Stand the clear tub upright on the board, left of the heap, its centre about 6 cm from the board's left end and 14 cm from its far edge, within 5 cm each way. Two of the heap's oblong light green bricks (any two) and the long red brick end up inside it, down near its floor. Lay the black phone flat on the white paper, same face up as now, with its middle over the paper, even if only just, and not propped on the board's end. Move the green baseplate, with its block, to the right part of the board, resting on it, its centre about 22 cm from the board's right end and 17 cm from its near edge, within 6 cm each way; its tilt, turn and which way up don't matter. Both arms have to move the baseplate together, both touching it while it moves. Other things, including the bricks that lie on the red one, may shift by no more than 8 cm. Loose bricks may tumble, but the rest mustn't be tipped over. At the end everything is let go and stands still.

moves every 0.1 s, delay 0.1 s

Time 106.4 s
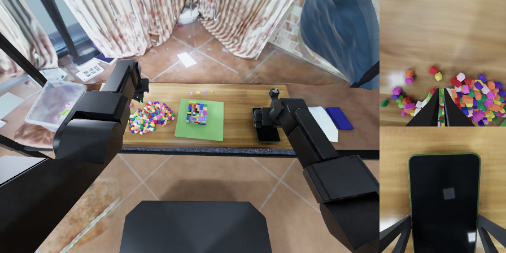C561 R579649337500597524600501498086e597596249 L450645364500600500599500510006e440583287

R502481504 L496487498
R502487504 L494493498
R502492504e506497502 L493500497
R503495502e506497502 L492506494
R504494503 L492507494
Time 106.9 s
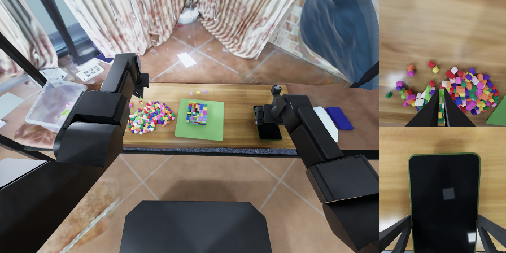C561 R579646337500597523600501498086e598596249 L451640365501600501600499510006e440584286

R501494505 L492506495
R500494504 L493504496
R501495504 L495502498
R501496503 L498501499
R502498502
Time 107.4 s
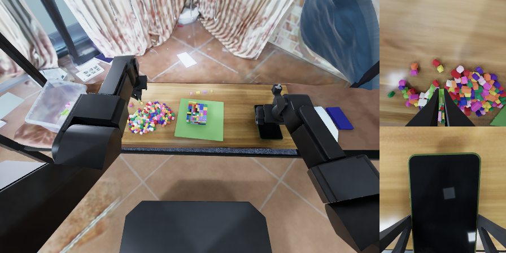C561 R579645337500597525600501498086e599595249 L449641363500600501599500510006e439584285

R502498502
R501499502
hold
hold
hold
